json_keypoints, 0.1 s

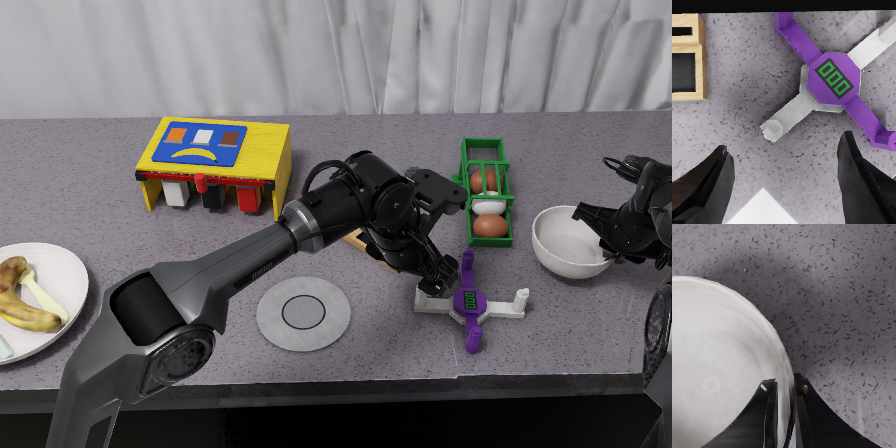R 383 -405 68, 43 -11 -90, -52 -84 -15, 9. L 312 -113 98, 28 -32 -90, -71 -70 2, 65. Camera -251 0 726, 72 0 -69, 0 -100 0
{"right": {"points": [331.3, -392.1, 175.6, 390.0, -393.1, 70.0, 375.1, -417.1, 65.8]}, "left": {"points": [278.2, -74.7, 206.9, 281.9, -142.5, 99.3, 342.4, -83.2, 97.3]}}

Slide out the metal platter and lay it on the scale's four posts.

{"right": {"points": [331.4, -392.1, 175.5, 387.8, -396.8, 69.3, 377.4, -413.6, 66.3]}, "left": {"points": [289.4, -50.4, 210.6, 300.6, -117.9, 102.4, 354.7, -46.8, 100.6]}}
